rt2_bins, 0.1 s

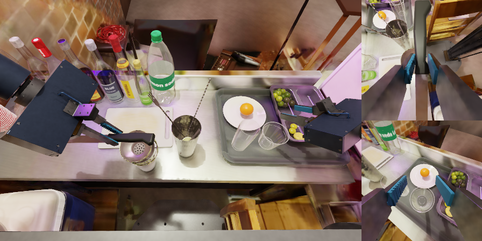R 439 -315 207, 68 39 -62, 50 -86 1, 51. L 333 158 272, -8 -57 -82, -99 14 1, 22. Base. Head 0 57. Camera 153 3 618, 54 1 -84, -1 -100 -1

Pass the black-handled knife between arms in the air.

0 131 146 134 129 124 140 117 128 128 128 128 128 128 255 128 128 128 128 128
